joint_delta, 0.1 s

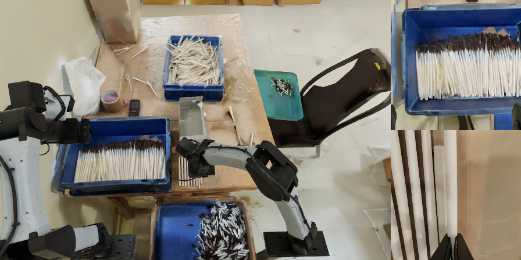R joints 52 126 86 -45 7 49, 277 -10 25, 15 0 -99, 4 -100 1, 5. L joints 13 76 98 -84 6 11, 270 376 355, 48 0 -88, 2 -100 1, 98. Camera -112 26 950, 55 -2 -84, -2 -100 1

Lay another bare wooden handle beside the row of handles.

R501500503498501501515 L500500500500500500501
